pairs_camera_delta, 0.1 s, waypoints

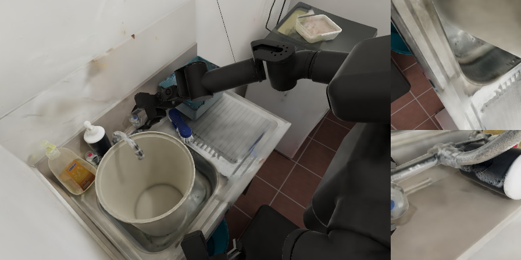R -225 -38 910, -77 41 49, -37 -91 19, 58. L 56 319 631, 9 -10 99, 90 -41 -13, 107. Camera 933, -1 -58 -81

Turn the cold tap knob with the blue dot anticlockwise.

R: position x=+1 y=-1 z=+2 rotation rx=+0.3 ry=+0.2 rz=+0.0 grip=+3 | L: position x=+0 y=+0 z=+0 rotation rx=+0.2 ry=+0.2 rz=+0.2 grip=-1
